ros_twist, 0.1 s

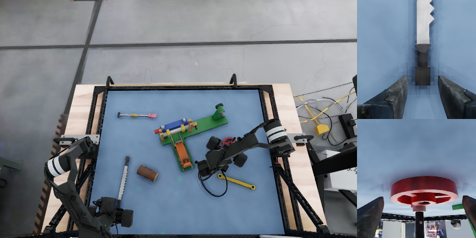R 19 -229 23, 59 -39 -71, 55 84 0, 79. L -270 295 28, 38 -4 -93, -10 -99 0, 29. Camera -301 10 1031, 42 1 -91, 0 -100 -1

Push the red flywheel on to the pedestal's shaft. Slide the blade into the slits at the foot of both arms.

right_twist: {linear: {x: 0.002, y: -0.005, z: -0.004}, angular: {x: 0.00, y: 0.00, z: 0.00}}
right_gripper: {position: 0.080}
left_twist: {linear: {x: 0.002, y: -0.001, z: -0.013}, angular: {x: 0.00, y: 0.00, z: 0.00}}
left_gripper: {position: 0.029}
